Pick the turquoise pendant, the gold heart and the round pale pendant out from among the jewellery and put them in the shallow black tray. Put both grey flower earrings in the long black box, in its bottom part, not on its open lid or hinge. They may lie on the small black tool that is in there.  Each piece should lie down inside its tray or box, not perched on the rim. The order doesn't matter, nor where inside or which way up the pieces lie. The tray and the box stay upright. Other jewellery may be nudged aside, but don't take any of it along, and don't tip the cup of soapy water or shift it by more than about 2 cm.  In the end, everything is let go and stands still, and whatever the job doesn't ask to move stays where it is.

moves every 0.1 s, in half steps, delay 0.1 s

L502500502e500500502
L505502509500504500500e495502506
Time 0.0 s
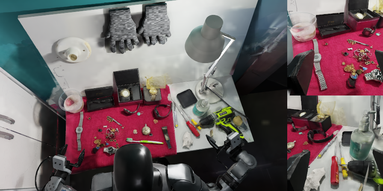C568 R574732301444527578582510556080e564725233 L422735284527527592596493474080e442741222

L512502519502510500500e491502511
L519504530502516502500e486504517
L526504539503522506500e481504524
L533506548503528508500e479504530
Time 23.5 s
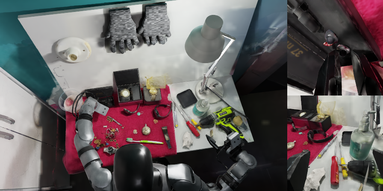C568 R574732301444527578582510556080e564725233 L422771346478592533453520414024e437708289

hold
L498480500
L498464500
L507426491500500500521
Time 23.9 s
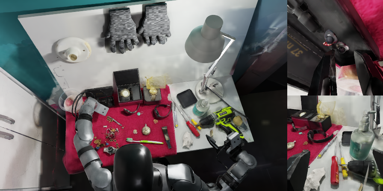C568 R574732301444527578582510556080e564725233 L421769345478592532453519414024e435705288

L518400484500500500521
L520426484500500500512
L523472490
L514498498
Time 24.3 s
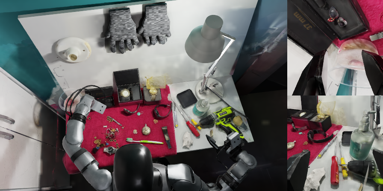C568 R574732301444527578582510556080e564725233 L422756343477592532453518414044e429697285

L508496503
L508494503
L508494503
L508496503
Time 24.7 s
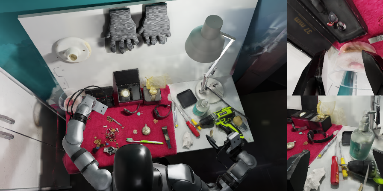C568 R574732301444527578582510556080e564725233 L423757342477592532453518414044e429697285

L504496504
L502496502
L502498502
hold
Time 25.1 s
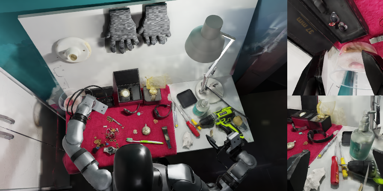C568 R574732301444527578582510556080e564725233 L423756343477592532454519414044e429697285

hold
hold
R466478502499486490478
R429456502496474479478
R403436504495464471466
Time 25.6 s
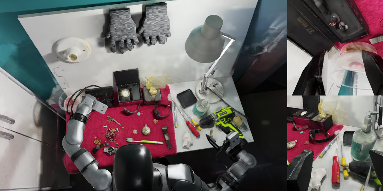C568 R570729301440531574579506561060e565723232 L423756343478592533453519414044e429697285

R397432505497462470476e529440489
R431454503498476482487e521454492
R466478500501488494500
R496492502
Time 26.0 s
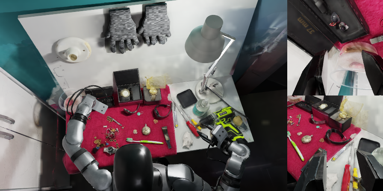C568 R556721301433542562567498574037e568716231 L423756343478592533453519414044e429697285

R502496502
R502496502
R502496502
hold
hold
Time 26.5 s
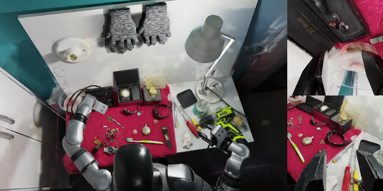C568 R556720301433541562567498574037e568716231 L423756343478592533453519414044e429697285

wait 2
R500502500e500502500
R498508504498500502500e500506504
R493518507495498506500e499510508
R489532511491498507500e498516514
R483544512487496509500e496522518
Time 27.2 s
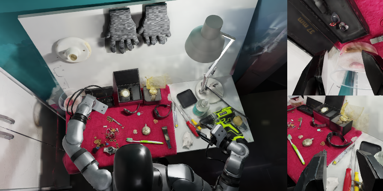C568 R555722302431539561567500574037e568718233 L423756343478592533453519414044e429697285

R474552515485494510500e495526524
R466560518483490510500e495530530
R456566519481486512500e492532533
R444570520479482510500e492534539
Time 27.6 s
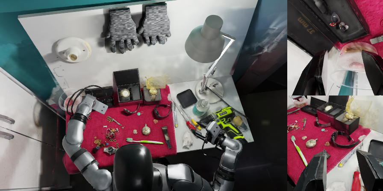C568 R551729306427538557564509576037e567722237 L423756343478592533453519414044e429697285

R432572519477478510500e489534545
R418574517475474507500e484534551
R408574514475470503500e482534556
R398570511476464499500e479530560
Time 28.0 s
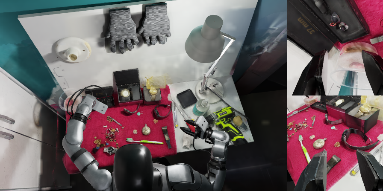C568 R537741311417539541551523583037e564729246 L423756343478592533453519414044e429697285

R393568504476460495500e477526566
R388564498479456490500e475522568
R384560491481454486500e468520569
R387554486486452480500e466514571
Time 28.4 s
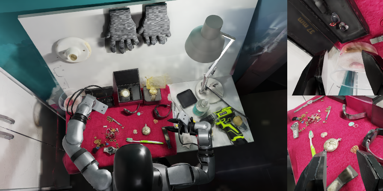C568 R518751313412544516532531590037e559733258 L423756343478592533453519414044e429697285

R392552478491450475500e464508571
R400548473497448470500e462502568
R408544472502448466500e460498568
R421542471506450462500e459492566
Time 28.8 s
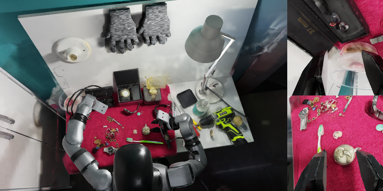C568 R502757310417555493512531594037e554735269 L423756343478592533453519414044e429697285

R433540473510452459500e459488562
R446538476517454458500e460484558
R456534481521456458500e460480554
R467530488522460460500e461478548
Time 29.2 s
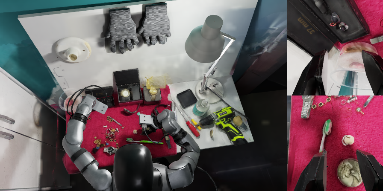C568 R490763307435573477493523597037e547732280 L423756343478592533453519414044e429697285

R477526493524464460500e463476544
R484522500526466463500e466476539
R489518505528470465500e468476535
R493514509527474471500e471478529
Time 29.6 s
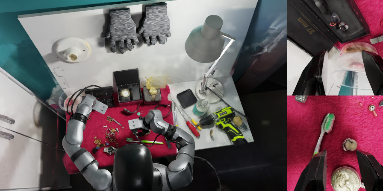C568 R486767306457587477477514596037e541729287 L423756343478592533453519414044e429697285

R497508512525478475500e475480523
R497504514522482480500e480482520
R497500514520486484500e482486516
R497498510515490490500e489490511
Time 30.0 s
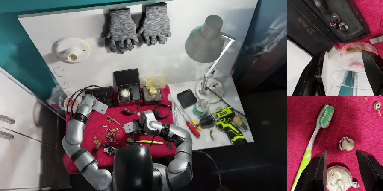C568 R486769307473595484467506594037e537726291 L423756343478592533453519414044e429697285

R497496510511492495500e491492507
R495494508508494497500
R495492508506494499500
R495492508506496499500
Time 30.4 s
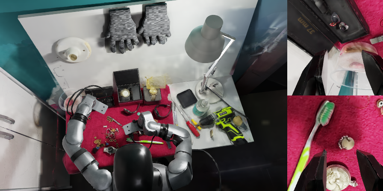C568 R486770307475596486465505594037e537725292 L423756343478592533453519414044e429697285

R495492508506496501500
R495494506
R496496504
R498498502
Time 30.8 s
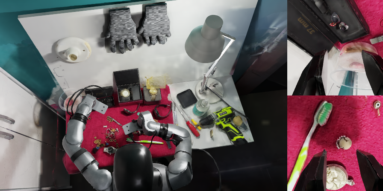C568 R485769308476596487464503593037e536725292 L423756343478592533453519414044e429697285

hold
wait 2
R492520501
R486540502
R490542503
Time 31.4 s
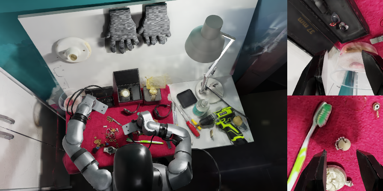C568 R483771308475596487463503593037e535725292 L423756343478592533453519414044e429697285

R500532502
R502516500
R500510498
R500506498500502498478e501492506
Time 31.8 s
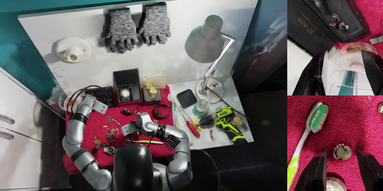C568 R483774308475596488463503593037e534727291 L423756343478592533453519414044e429697285

R502506498500502498478e503490506
R504506496498502498487
R504506496496502500492
R502506496496502500492
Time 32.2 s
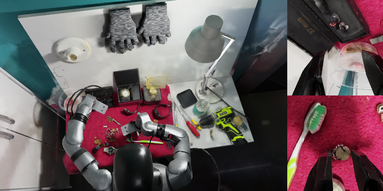C568 R483775309476596489463502593024e534726292 L423756343478592533453519414044e429697285

R502504496498502500492
R506480499
R508456501
R529434525504504500490
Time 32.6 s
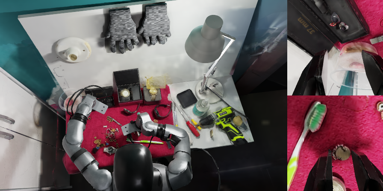C568 R484774309476596488464502593024e535725292 L423756343478592533453519414044e429697285

R547422553510510501490
R565420571512514501490
R562420573514514503490e551432514
R562420573514514503490e547430509
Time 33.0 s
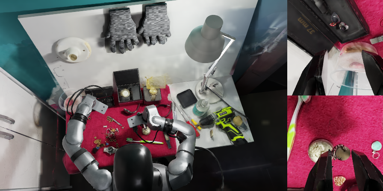C568 R496760319478597496472498596024e543716294 L423756343478592533453519414044e429697285

R562420573514514503490
R560424573514516503490
R566420578516516504490
R568418578516516504490
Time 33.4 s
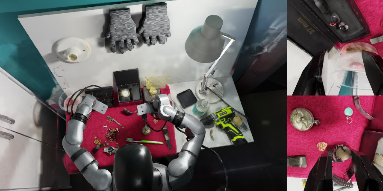C568 R506750330478597504479491597024e549707295 L423756343478592533453519414044e429697285

R568416580516516504490e516436498
R543442553512512503490e508452501
R519472526506506503490
R501494506
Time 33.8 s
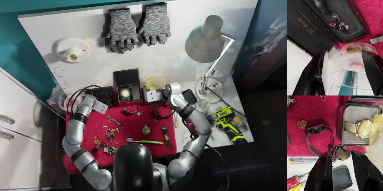C568 R516739341478597513486484598024e552699295 L423756343478592533453519414044e429697285

R501492506
R499490506
R499490506
R499490506
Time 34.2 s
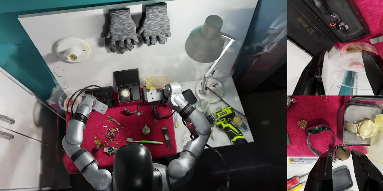C568 R516739341478597513487484598024e552699295 L423756343478592533453519414044e429697285

R500492504
R500494504
R500496502
hold
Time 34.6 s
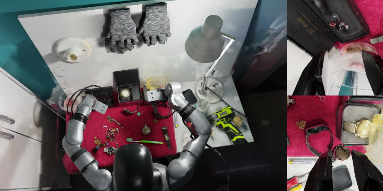C568 R516738342478597514487483598024e552699295 L423756343478592533453519414044e429697285

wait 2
R507508507502504498490e498502500
R527532525505512492490e498510500
R560564545512520483490e498522500
R596598557515528471490e498534498
R623612558520528462490e498540496
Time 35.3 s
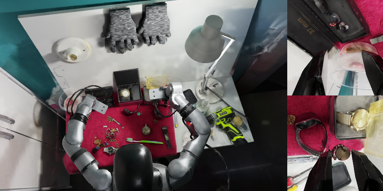C568 R524747348485597522496478597024e552702295 L423756343478592533453519414044e429697285

R637610549523526456490e496540496
R637596535521518454490e499538494
R618574521519510458490e499532494
R584548509511504469490e499522494
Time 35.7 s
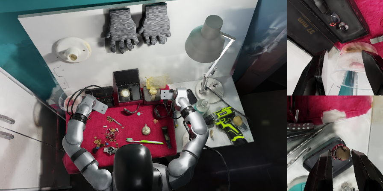C568 R546763356511593535502465594024e551707294 L423756343478592533453519414044e429697285

R546524501504500480490e500512496
R518512498501500490490
R508508497499498494490
R507508495
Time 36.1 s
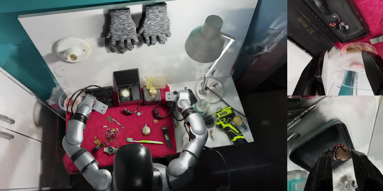C568 R551765356518591537501462593024e551709293 L423756343478592533453519414044e429697285

R505508494
R504506496
R506506497
R504504496
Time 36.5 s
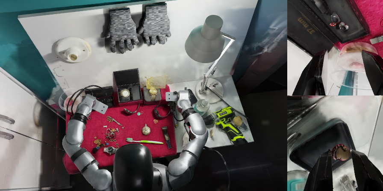C568 R551766356518591537500463593024e551710293 L423756343478592533453519414044e429697285

R502504498
hold
hold
hold
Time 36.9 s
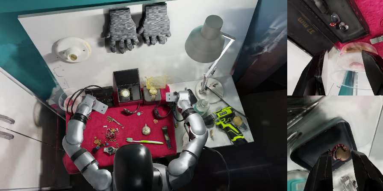C568 R551766356519591537499463593024e551710293 L423756343478592533453519414044e429697285

hold
R499518506
R501534512
R503532510
R508518505
